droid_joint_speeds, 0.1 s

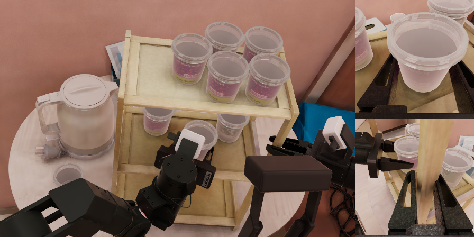R joints 37 59 -34 -21 17 -5, 215 -117 325, 58 80 -13, 81 -59 0, 21. L joints -62 91 -35 -48 31 -5, 271 11 255, 85 -50 -18, -51 -86 0, 56. Camera -250 218 954, 64 -19 -75, -14 -98 13

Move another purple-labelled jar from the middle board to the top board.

[0.00, 0.00, 0.00, 0.00, 0.00, 0.00, 0.88, 0.00, 0.00, 0.02, 0.00, 0.00, 0.00, 0.49]
